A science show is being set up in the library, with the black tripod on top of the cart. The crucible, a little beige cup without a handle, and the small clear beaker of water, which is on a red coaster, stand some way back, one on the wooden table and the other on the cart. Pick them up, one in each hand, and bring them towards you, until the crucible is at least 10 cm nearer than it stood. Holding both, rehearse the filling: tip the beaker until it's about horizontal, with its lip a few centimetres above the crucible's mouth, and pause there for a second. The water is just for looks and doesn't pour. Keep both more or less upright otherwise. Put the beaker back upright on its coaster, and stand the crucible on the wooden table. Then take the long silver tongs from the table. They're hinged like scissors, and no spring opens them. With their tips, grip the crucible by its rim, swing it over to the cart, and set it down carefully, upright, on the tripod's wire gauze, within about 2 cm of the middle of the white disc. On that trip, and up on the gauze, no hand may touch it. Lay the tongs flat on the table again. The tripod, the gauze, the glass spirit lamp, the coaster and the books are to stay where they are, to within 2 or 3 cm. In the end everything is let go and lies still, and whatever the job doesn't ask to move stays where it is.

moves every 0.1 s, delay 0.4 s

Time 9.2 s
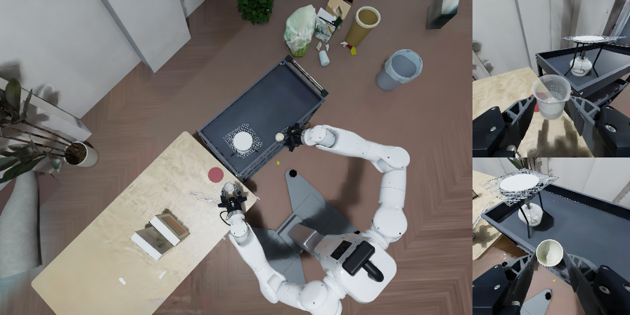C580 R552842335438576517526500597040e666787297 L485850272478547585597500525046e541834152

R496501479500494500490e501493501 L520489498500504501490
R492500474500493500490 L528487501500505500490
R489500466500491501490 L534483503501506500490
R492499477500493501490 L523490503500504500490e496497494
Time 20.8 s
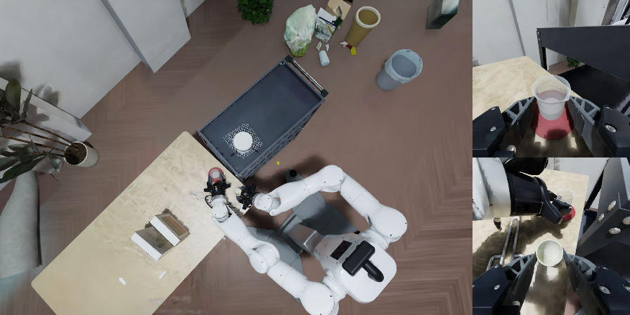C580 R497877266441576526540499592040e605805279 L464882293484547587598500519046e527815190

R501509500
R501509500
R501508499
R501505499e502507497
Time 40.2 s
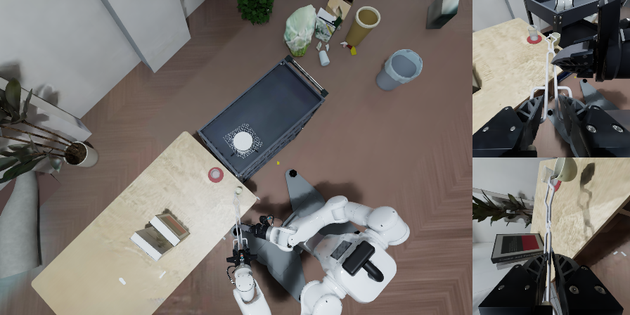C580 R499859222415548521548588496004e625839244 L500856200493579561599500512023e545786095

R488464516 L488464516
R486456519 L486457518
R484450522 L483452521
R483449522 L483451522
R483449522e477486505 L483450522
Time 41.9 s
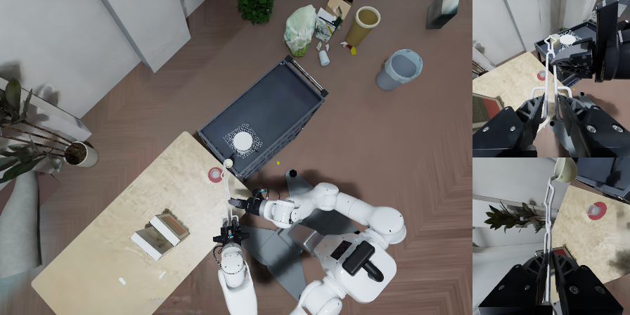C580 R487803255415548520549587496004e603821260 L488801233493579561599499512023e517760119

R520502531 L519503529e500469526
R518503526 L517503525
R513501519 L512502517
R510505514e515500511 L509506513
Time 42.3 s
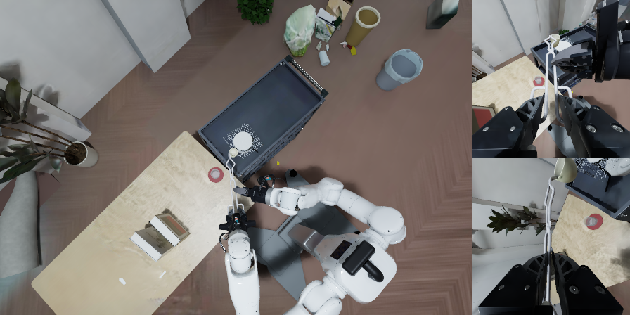C580 R493801268415548521548588496004e608821265 L495799246493578562599499512023e514752128

R508508513e516501511 L508508512e502487513
R508509512 L507509510e503486512
R506507508 L505507507
R505505507 L504506506
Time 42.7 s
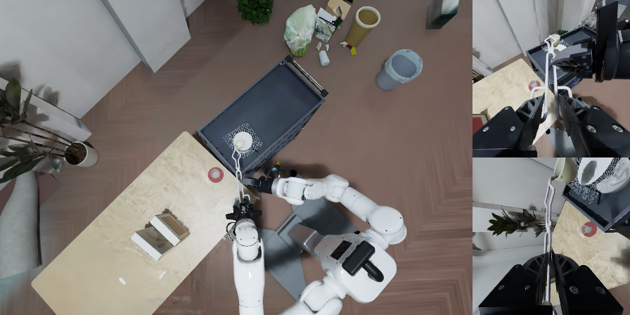C580 R500802277415548520548588495004e615823269 L501800255493579562599499512023e513743137

R504505506 L504505505
R504505506 L504505505
R504504506e509499506 L504505505
R504504506e509498507 L504504505
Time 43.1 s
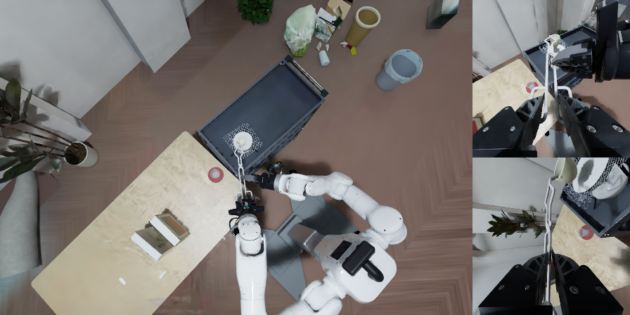C580 R502805281415548521548588496004e619823272 L504803259493579562599499512023e514740141

R503502505 L503503504e503492505
R502501503 L501501502e503493503
hold
hold
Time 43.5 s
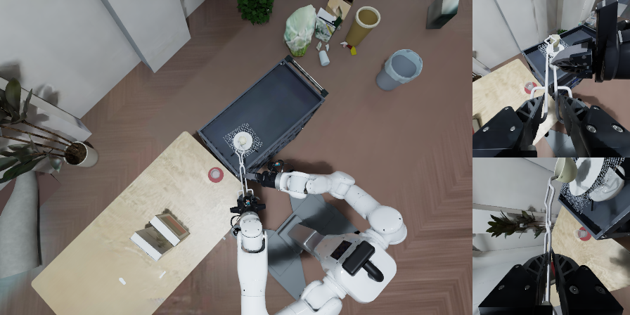C580 R504807283415548520548588495004e622824273 L505805261493579561599500512023e514739144

hold
R500503502 L500504501
R501507504 L501508503
R502511504 L501511503
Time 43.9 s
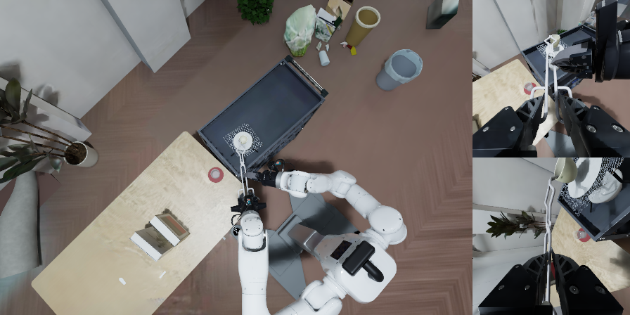C580 R504808284415548521548587496004e623824274 L506805262493579561599500512023e514738145

R501512503 L501512503
R501510502 L501511501
R500509501 L500509500
R500507500 L500507500
R500505500 L500506500
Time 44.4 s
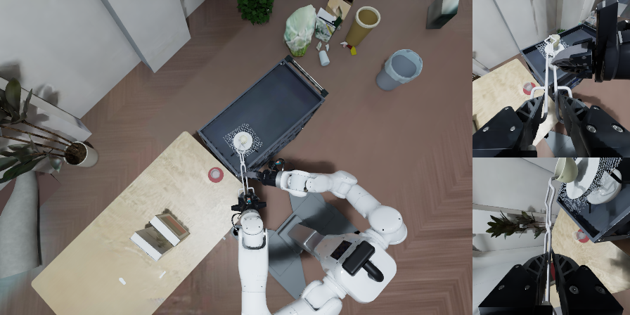C580 R505811285415548521548588496004e625825273 L506808263493579561599500512023e514738146

R500503501 L500503500
hold
hold
hold
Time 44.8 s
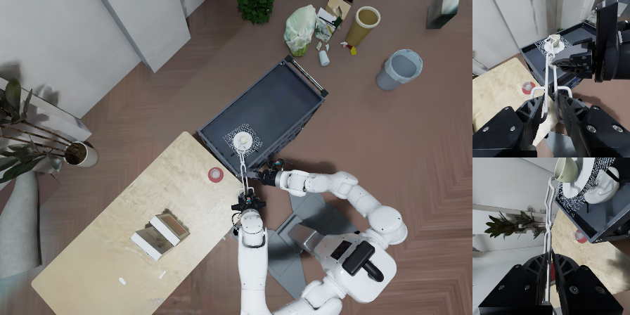C580 R505814285415548521548588496004e626826273 L506811263493579561599500512023e513739147

L500502499500500500514
L500501499500501500510
L500501500500500500507
hold
hold
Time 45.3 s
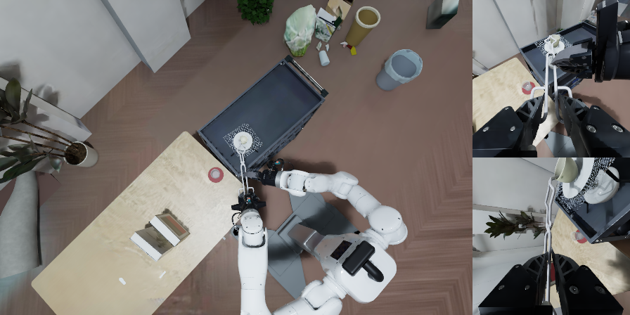C580 R505814285415548521548588496004e627826273 L506811263493579561599500512024e513739147

hold
R499500499 L497499500500500500513
L493499499500500500513
R498500499 L489500499500500500515
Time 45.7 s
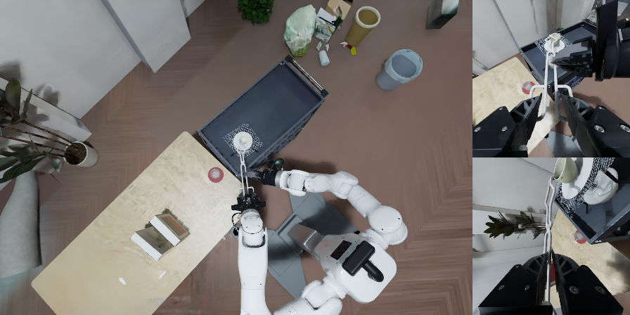C580 R505814286415548521548588496004e627826273 L506812263493579561599500512032e513739147

R497499499 L489501499500500500510
R497497499 L492499499500499500505
R498495500 L496497499
R499491500 L498491499
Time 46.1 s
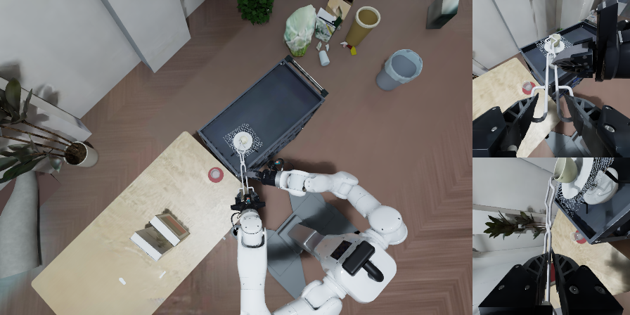C580 R505814286415548521548588496004e627826273 L505811263493579561599500511046e513739147

R500486500 L498486500
R499480500 L498480501
R499477499 L498478501
R499484499 L498485501
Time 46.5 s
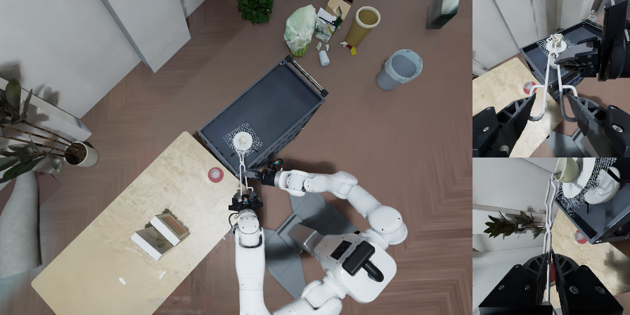C580 R504814286415548521549587496004e626825273 L503811262494579561599499511054e513739147

R499492499 L499494501
R500498499
R500498499
R500498499
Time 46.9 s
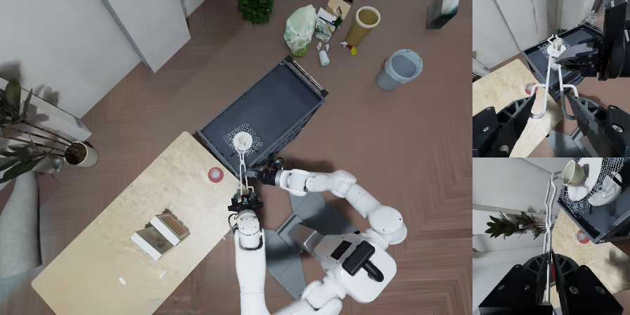C580 R504808286415548521549587496004e623823274 L503805262493579561599499512054e514738146

R500498499
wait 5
L503500501500500500484
L506500501500500500484
L508500501500501500476
L507500501500501500483
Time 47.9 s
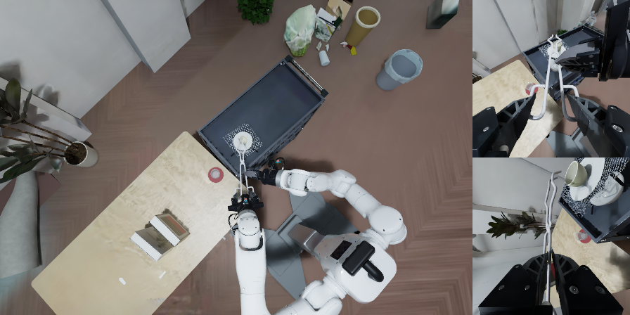C580 R504806286415548521548588496004e623823275 L503804262493579561599500512054e514737146

L504500500500500500469
L501500500500500500476
L500500500501500500479
L500500500501500500479
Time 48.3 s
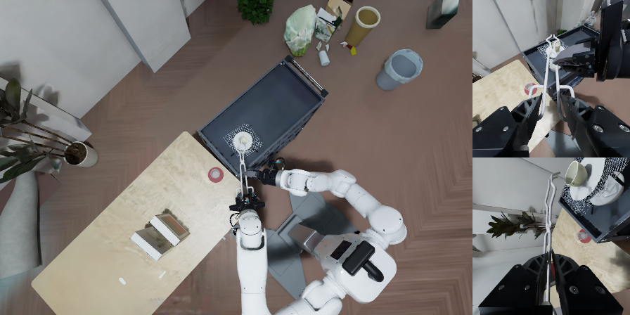C580 R504806286415548521548588496004e623823275 L505804263494579561599499511027e514737146

L500500500500500500479
R496498497 L497498497
R493495493 L494495493
R489491488 L489491489
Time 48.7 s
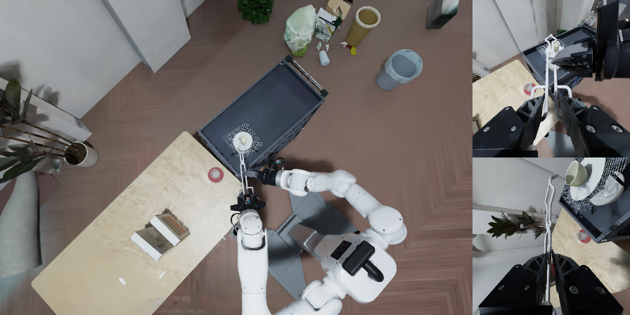C580 R504806286415548521548588496004e622823275 L505804263493579561599499512022e514737146

R486490485e485490502 L486489486
R486490486e486489503 L487490487e506496487
R488492488 L489492489e507494490
R493496493500500500518 L494495494
